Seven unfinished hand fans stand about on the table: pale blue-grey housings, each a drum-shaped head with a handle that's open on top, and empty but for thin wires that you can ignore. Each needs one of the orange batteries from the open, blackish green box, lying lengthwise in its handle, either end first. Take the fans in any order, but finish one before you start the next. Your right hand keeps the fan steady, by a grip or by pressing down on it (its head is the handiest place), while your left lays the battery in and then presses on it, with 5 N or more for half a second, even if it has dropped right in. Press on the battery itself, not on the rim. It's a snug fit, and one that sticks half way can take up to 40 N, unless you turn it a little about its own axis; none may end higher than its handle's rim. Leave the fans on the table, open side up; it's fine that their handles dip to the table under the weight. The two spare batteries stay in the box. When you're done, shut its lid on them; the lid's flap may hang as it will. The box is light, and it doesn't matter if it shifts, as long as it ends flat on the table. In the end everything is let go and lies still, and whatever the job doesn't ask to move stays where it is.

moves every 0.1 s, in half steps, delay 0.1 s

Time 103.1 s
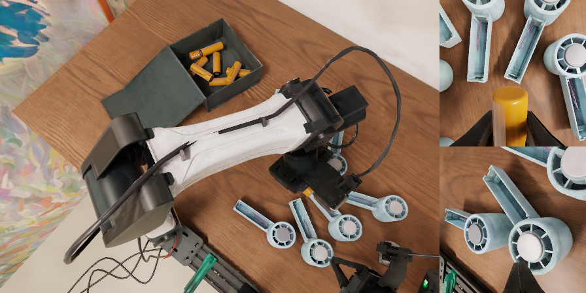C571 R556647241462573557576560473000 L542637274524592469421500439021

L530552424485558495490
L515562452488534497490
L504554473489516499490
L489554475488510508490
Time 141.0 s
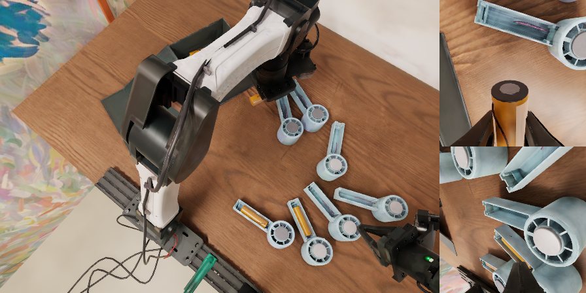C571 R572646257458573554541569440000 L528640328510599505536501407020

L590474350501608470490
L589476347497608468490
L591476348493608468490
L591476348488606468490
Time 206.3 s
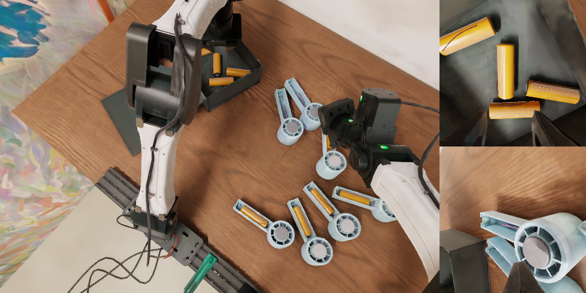C571 R561650327484567573536572441000 L498647369498599516600501502034

R502484501 L498496505
R502484501 L498496505
R502484501 L498496505
R500484500 L498496505
R502484501 L498496505
R502484501 L500496504
R500484500 L500496504
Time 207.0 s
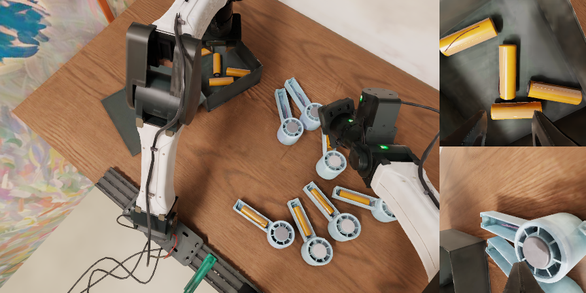C571 R561650327484567573537572441000 L498646369497599517600502502034

R500484500 L500496504
R500484500 L500496504
R500484500 L498506508
R500486500 L498518510
R500486500 L493546515501500498500
R500486500 L490570513
R501486498 L488566497493500501500
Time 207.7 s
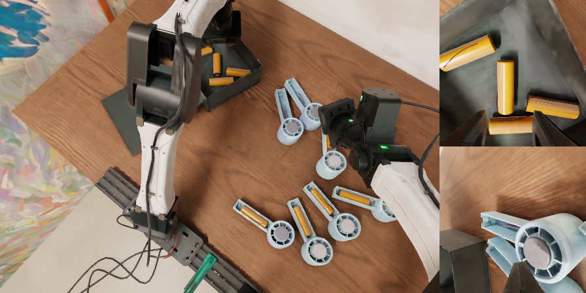C571 R561650328485567573537572442000 L498648374499597522600501502034

R501486498 L489572486488500501500
R501486498 L492566488491502500500
R500486500 L495560487491502500500
R501486498 L493560481491502500500
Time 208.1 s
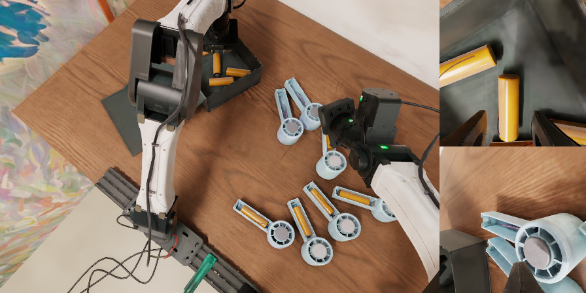C571 R561650328485567573537572442000 L497657376498598522600501502034

R500486500 L498554481491500500500
R500486500 L497546479491500500500
R500486500 L498540479491500500500
R500486500 L498538479491500500500
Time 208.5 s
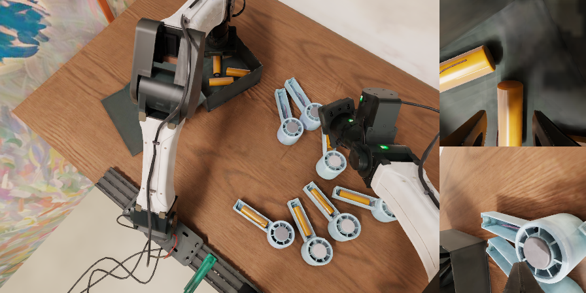C571 R561650328485567573537572442000 L496663376498598521600501502034

R501488498 L498536481492500498500
R500488500 L498538479492500498500
R501490498 L497534479491500500500
R501494498 L498532479491500500500
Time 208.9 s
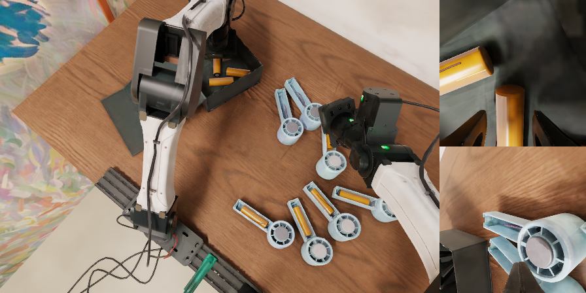C571 R561649328485566573537573442000 L496666376498598522600501502034

R501494498 L498530479492500498500
R501494498 L498528479494500499500
R501494498 L497524479491500500500
R501496498 L498520479491500500500
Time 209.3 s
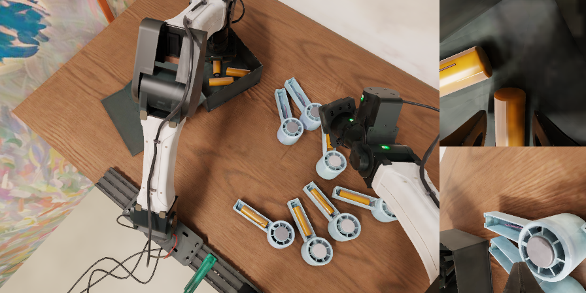C571 R561649328485566573537573442000 L496668376498598521600501502034

L498516481494500499500
L498516481494500499500
L498514481494500499500
L499514482494500499500
L499514482494500499500
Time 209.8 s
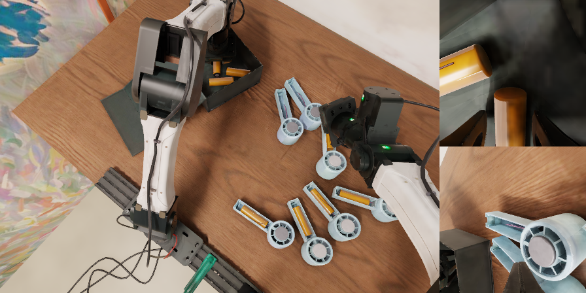C571 R561648328485566574537573442000 L496668375498598521600502502034

L499514482494500499500
R501504498 L499514482494500499500
R499504497 L499514482494500499500
R499504497 L500510485
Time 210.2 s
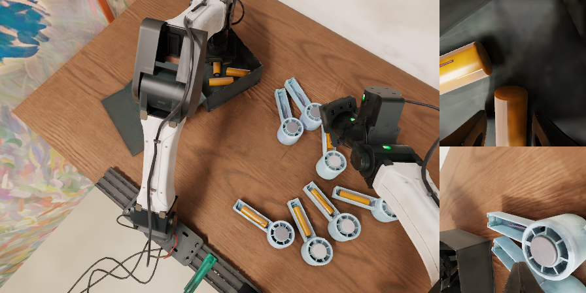C571 R561648328485565574537573443000 L496669375498598520600502502034

R499504497 L502506490
R499504497 L502502495
R499504497 L502500495
R499504497 L502500495
R499504497 L502500495
R499504497 L502500495
R498504499 L502500495
L502500496
L500500496
L500500496
L500500496
L500500496
R498476504502500501500 L500500496498500499492
R499450506504500500500 L500500496498500499492
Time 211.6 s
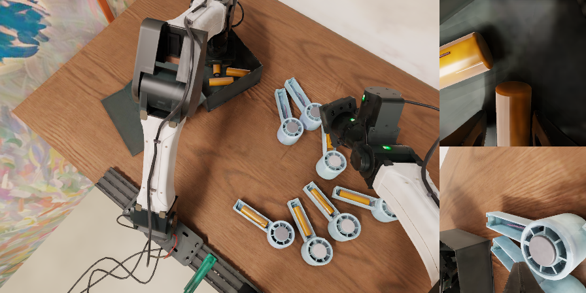C571 R561648328485566574537573442000 L496670374498598519600502502032

R501426512507502499500 L502478501501500498484
R504404520512504499500 L503458508505500498484
R504434520512504499500 L504444511505500498487
R504476515507504499500 L505432513508500497492
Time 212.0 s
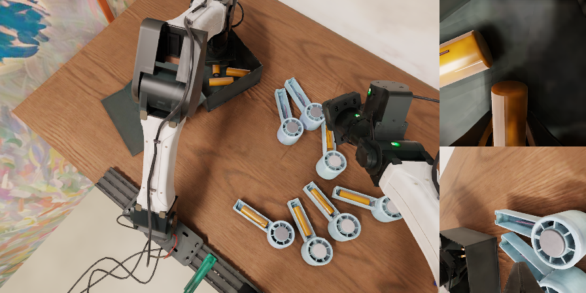C571 R561641327485565574537573443000 L495670373498598518600502502021

R505514509500506500500 L507424523512500497492
R506528507497506501500 L510420531518500495492
R505538504496506500500 L511416534518500495490
R504546502493506501500 L510420531518500495490
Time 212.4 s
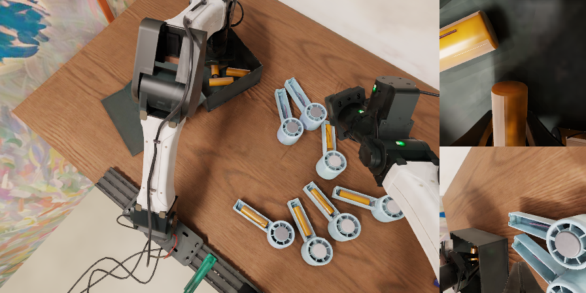C571 R561638329485563577537575446000 L495668371496599514600503502021

R503552497491504500500 L510420531518500495490
R502556496490504502500 L509422528518500495490
R501560498488502501500 L509420528518500495490
R499560497488502501500 L509420528518500495490
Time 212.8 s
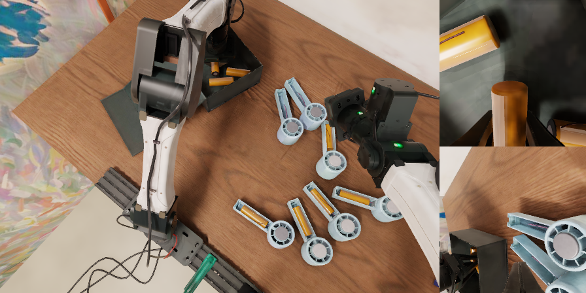C571 R561639328485562577536576446000 L495665371496599514600503502021

R500556500488502501500 L509424528518500495490
R501558498488502501500 L509430528518500495490
R500556500488502501500 L509436528518500495490
R500556500488502501500 L508438526518500495490
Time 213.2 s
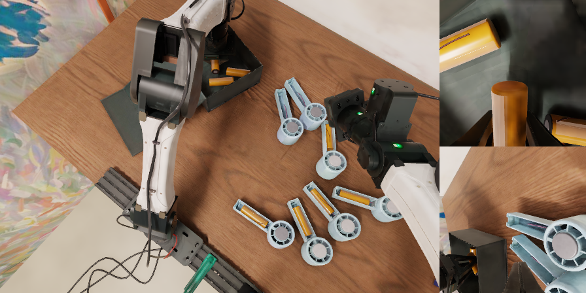C571 R561639328485562577536576446000 L495663372497599514600503502021

R500556500488502501500 L508438526518500495490
R500556500488502501500 L508438526516500494490
R500556500488502501500 L508440526515500496490
R500546500491502500500 L508442526515500496490
R500524500 L508442526516500494490
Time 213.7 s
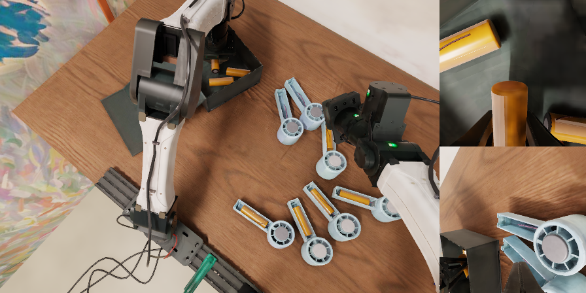C571 R561644328485565574536574443000 L495662372497599515600503502021

R500504500 L508444526515500496490
L508444526515500496490
L508444526515500496490
L508444526515500496490
L508444526515500496490
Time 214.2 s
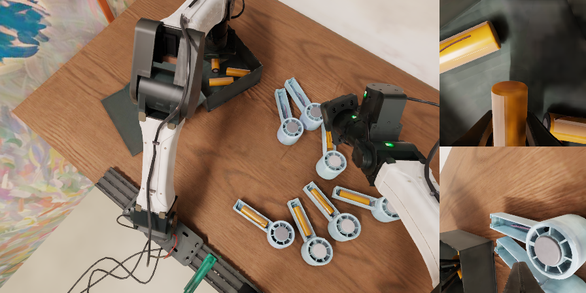C571 R561646328485566574536573442000 L495662372497599515600503502021

L506452520515500496490
L503466512510500498490
L502482505
L503496503
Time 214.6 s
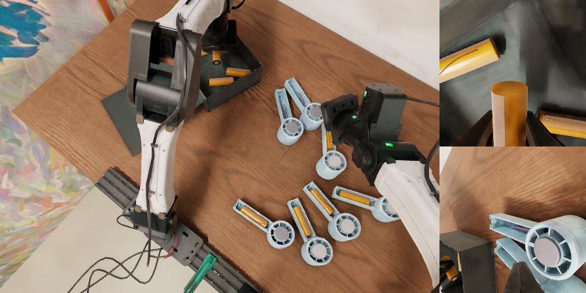C571 R562646328486566574536573442000 L496656375498598521600501502021

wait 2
R512470503503500503500 L501488498
R524440505506500507500 L502476496498500499490
R527430504501478527500 L525444485502498501490
R529416509501456547500 L548414482506496501490
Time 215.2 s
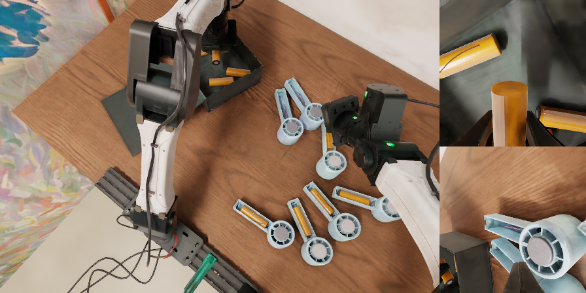C571 R563647327485569571535571439000 L496654373498598519600502502021

R517428512504438559500 L583418457512486503490
R494468504503426565500 L617430437518478504490
R461512493502428558500 L629458425522466505490
R445526490505434551500 L620488421521458507490
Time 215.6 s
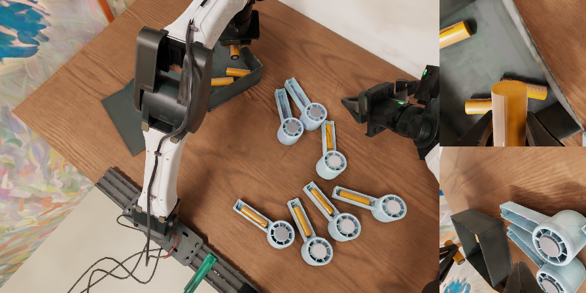C571 R571641328453564561526576440000 L511640366498597525600501505021

R442512491510452535500 L607512426518450508490
R451496497514466522500 L601518432520446509490
R467478500514480513500 L595518440519446511490
R479472503514486508500 L594522453522448510490
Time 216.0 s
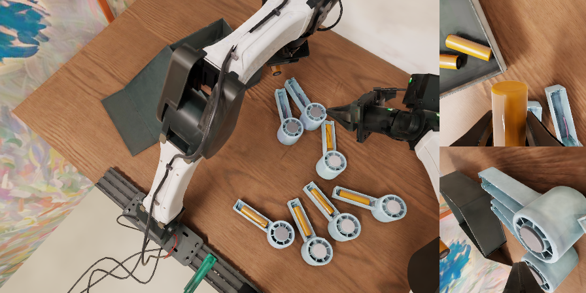C571 R565649326432556548524578443000 L533636352492594533598501521021

R485474504510490507500 L581544467519454511490
R487476505511490505500 L569560470517460510490
R489478506509492504500 L540574485513470510490
R489478506509492504500 L518580495511478509490
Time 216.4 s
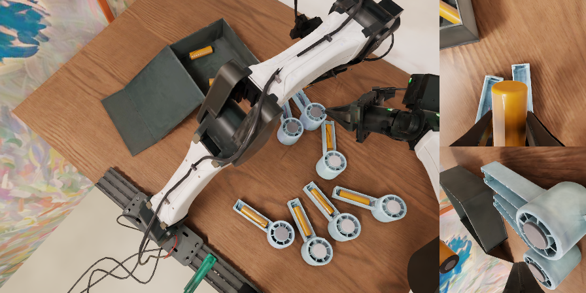C571 R564649326431554548524579444000 L549639344485591538593500537021

R489478506509492504500 L497570503506486511490
R489478506509492504500 L487568500502490514490
R489478506509492504500 L487558499500494515490
R489478506509492504500 L488552497500496515490
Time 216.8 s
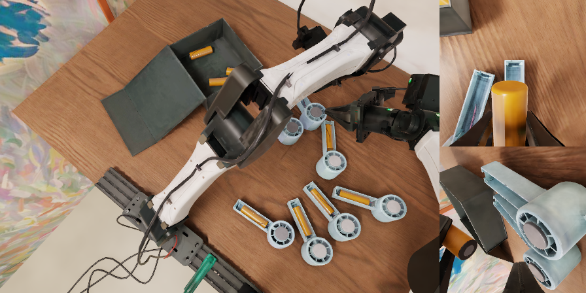C571 R564649326431554547524579444000 L551643344484590540590497544021

R489478506509492504500 L490548498500498515490
R489482504507494503500 L490548498500498515490
R493490501503496503500 L490548498500498515490
R494496499 L490548498500500515490
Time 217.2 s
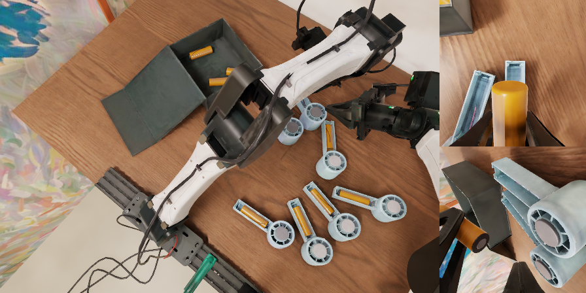C571 R563646327429552548524582447000 L550643344483590541590497544021

R496498500 L491550496500500515490
L489548495498500514490
L489546495498500514490
L491542496498500514490
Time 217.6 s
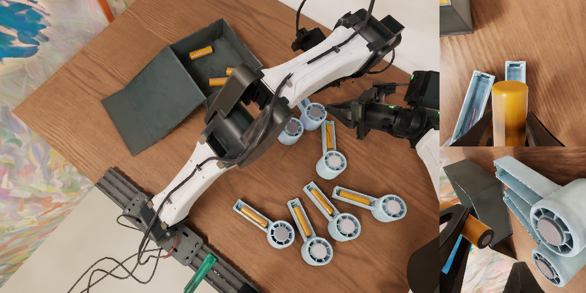C571 R563646327429551548524582448000 L550644344483590541590497544021

L491542496498500514490
L491542496498500514490
L491542496498500514490
L491542496498500514490
L491540496499500513490
L494530495499500511490
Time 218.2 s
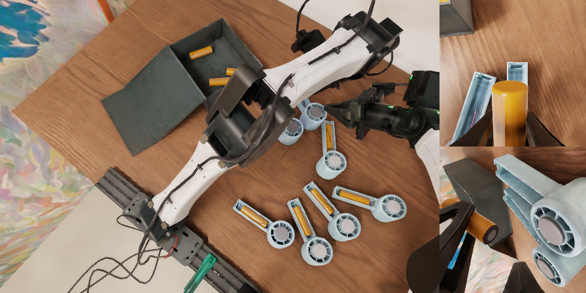C571 R563646327428551547524582448000 L550646344480589540590500544021

L496514498
L500504500
hold
hold
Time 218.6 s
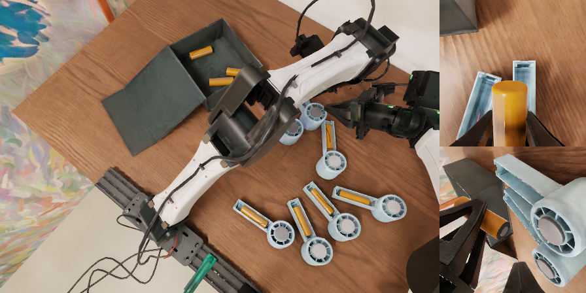C571 R563646327428551547524582448000 L549649344478589540590502544021

L500504500
L500504500
L500504500
L500504500
L500504500
L501504498
L500504500
L500504500
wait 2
R502512501 L509504509503500499490
R502524501 L519506517506500496490
R500540500 L522516523506498496490
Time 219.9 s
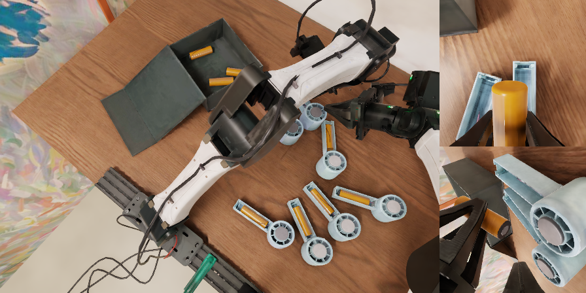C571 R563646327428551547524582448000 L549650344477588541590503544021

R501554498 L525516527509498495490
R499560493 L520520520506498496490
R499562488493500501500 L508526510504500500490
R500558487491502500500 L504524506
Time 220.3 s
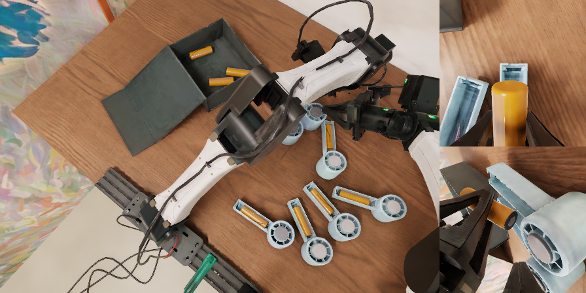C571 R563651328429551548524583450000 L551656346476588542589502545021

R502552486488502497500 L497526501
R505550485486504496500 L495522498
R507552485487504494500 L496516498
R509560484486506492500 L498508499
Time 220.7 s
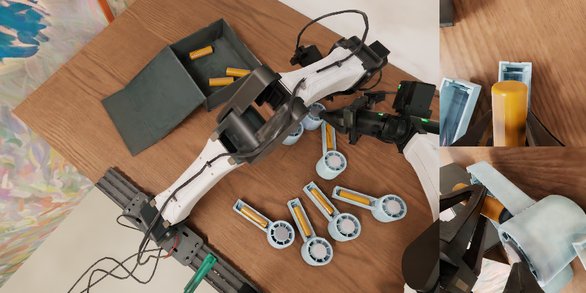C571 R563655327428551547524582447000 L552660347476587543589502545021

R510570483483506490500 L499508497
R509556484485506493500 L498508499
R506542487491504496500 L499508497
R505536489491504496500 L499506497
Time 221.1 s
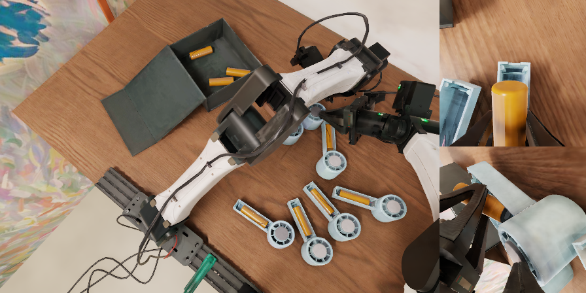C571 R563655327428551547524582447000 L552660347476586544589502545021

R502530490493502497500 L499506497
R504522491495502496500 L499506497
R503518493 L499506497
R501512494497502497500 L499506497
R501506494499500497500 L499506497
R500502496501500498500 L499506497
R500500496 L499506497
R500502496 L499504497
R502502496 L500502496495500498490
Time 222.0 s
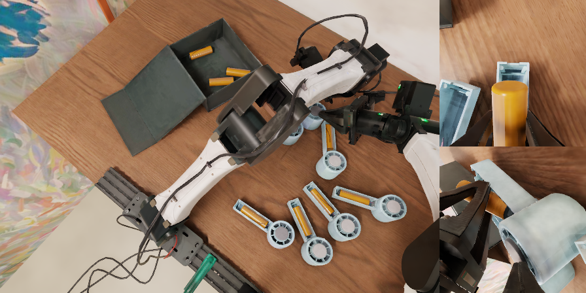C571 R562655327427550547523582448000 L551661347476586545589502545021

R502504496 L500502496495500498490
R502504496 L502500496495500498490
R503504497 L502500496495500498490
R502504496 L502500496
R502504496 L502502496
R502504496 L502500496
R502504496 L502500496
R502504495 L502500496
R502504496 L502500495
R502504495 L502500495
R502504495 L502500496
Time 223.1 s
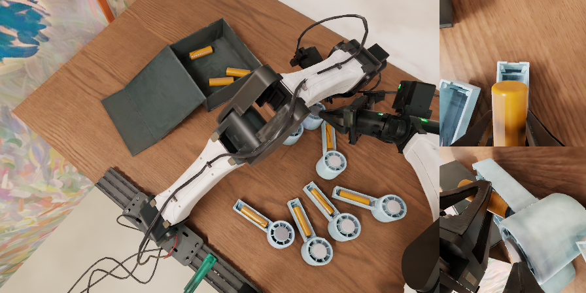C571 R562655327427550547523582448000 L551661347476586545589502545021

R502522495495502498500
R502538495493502497500 L502500496
R504548491489504495500 L502500496
R507558490487504494500 L502500496
R508570488484506493500 L503500497496500498514
R509580484482506492500 L505500498496500498511
R509580484482506492500 L509472500498500495506
R507578484481506494500 L511444505502500492500
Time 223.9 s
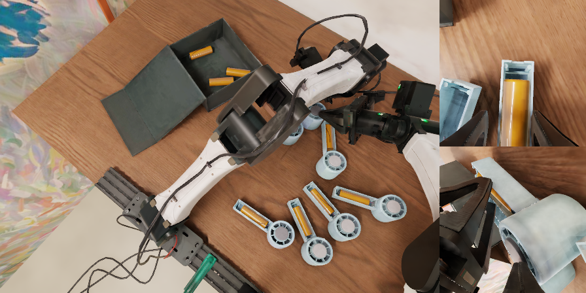C571 R562655327427550547523582448000 L551661347476587544589503545031

R507578484481506494500 L514438508504500491500
R507578484481506494500 L516436514509500491500
R509578484481506494500 L511456514509500495492
R507578484481506494500 L507474514507500499492
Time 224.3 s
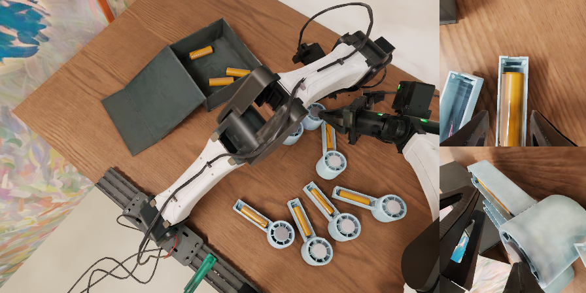C571 R562655327427550547524582448000 L553657346478588541590502545029

R507576484482506492500 L502498510506500501484
R509578484482506492500 L500518509505500502486
R509578484481506494500 L495530506503500503489
R508578482481506494500 L491536505502500505492
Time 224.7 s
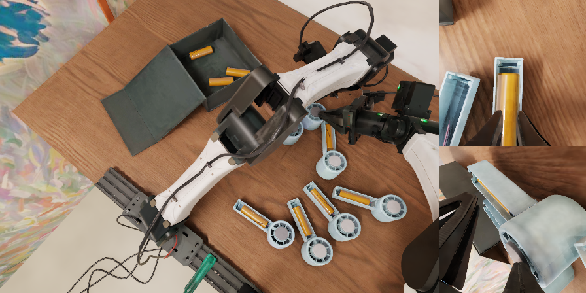C571 R562655327427550547524582448000 L553657346479588542590501545007

R508580482481506494500 L492532503502500505500
R508580482481506494500 L494528504504500506500
R508580482479506493500 L493528501501500507500
R510580483479506493500 L492528498498500508500
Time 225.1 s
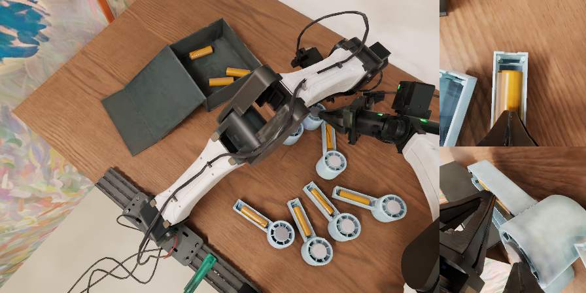C571 R562655328427550547524582448000 L553661346478589541590501544000

R510580483480506491500 L488540492494500508500
R509580484482506492500 L487556485489500510500
R509582484482506492500 L484570477484500510500
R510582483479508493500 L482586472479500512500
R511584481479508493500 L478596466474500513500
R511586481477508492500 L477604459472500514500
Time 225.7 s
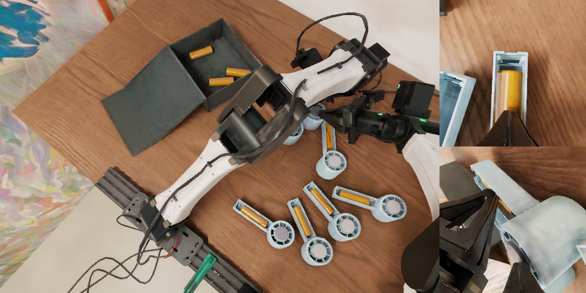C571 R562655328427550547524583449000 L553662346478588541590501545000

R510586478475508493500 L478602457470500513500
R513588477475508493500 L480600458470500513500
R513590475475508493500 L481600456470500513500
R513590475475508493500 L481598456470502513500
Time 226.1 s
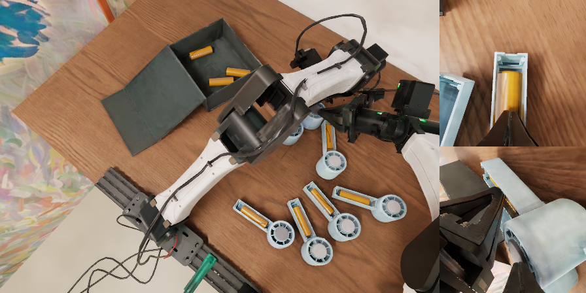C571 R562655329427549548524584451000 L553663346478588542589501545000

R509566480480506495500 L485572469480502511500
R507544485486504498500 L490546484488500508500
R503524488491502500500 L492524494495500506500
R502506492495500502500 L496502505503500503500
R502506492 L494504504
R502508492 L495504502
R503510493 L494506499
R503510493 L494506499
R503510493 L493506501
R503510493 L493506501
R502510495 L494506499
R502508495 L496506500
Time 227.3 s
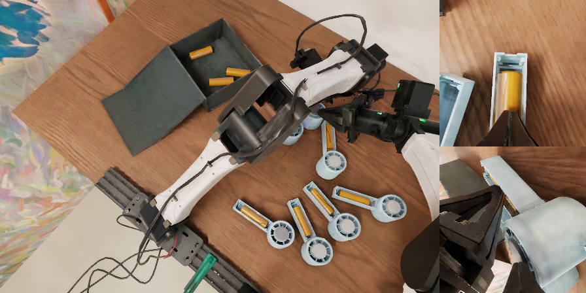C571 R562655328427549547524584450000 L553663346478588542589501545000

R503508497 L494506499
R503508497 L496506500
R503508497 L496506500
R503508497 L496506500
R503508497 L496506500
R503508497 L496506500
R506488492 L496488505
R508466486 L497470507
R482438476507524485500 L486434520501496498505
